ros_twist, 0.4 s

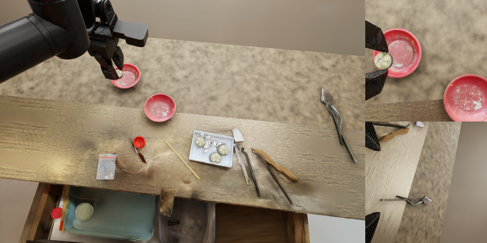R 261 -437 167, 74 32 -59, 37 -93 -3, 95. L 557 290 59, 0 0 -100, -99 11 0, 31. Camera 172 39 654, 37 4 -93, 10 -99 0

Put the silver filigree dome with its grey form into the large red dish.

right_twist: {linear: {x: 0.000, y: 0.000, z: 0.000}, angular: {x: 0.00, y: 0.00, z: 0.00}}
right_gripper: {position: 0.095}
left_twist: {linear: {x: 0.030, y: -0.027, z: -0.019}, angular: {x: 0.00, y: 0.00, z: 0.00}}
left_gripper: {position: 0.000}
